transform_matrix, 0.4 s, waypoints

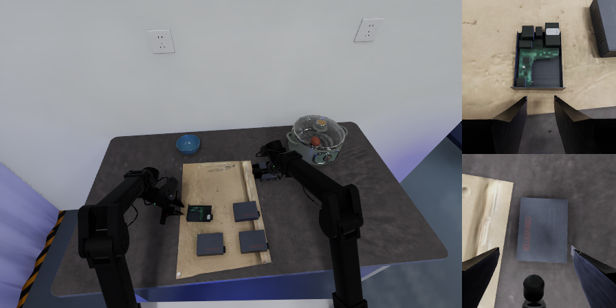R 535 -164 63, 49 8 -87, 12 -99 -2, 86. L 386 211 41, -3 -57 -82, -100 6 0, 31. Camera -43 28 837, 67 -3 -74, -6 -100 -1
right matrix: 0.863 0.121 0.490 0.535 0.093 -0.992 0.081 -0.164 0.496 -0.024 -0.868 0.063; gripper: 0.086
left matrix: -0.051 -0.998 -0.029 0.386 -0.823 0.058 -0.566 0.211 0.566 -0.005 -0.824 0.041; gripper: 0.031

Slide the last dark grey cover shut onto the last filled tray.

right matrix: 0.860 0.099 0.501 0.541 0.086 -0.995 0.049 -0.170 0.503 0.001 -0.864 0.052; gripper: 0.087
left gripper: 0.030
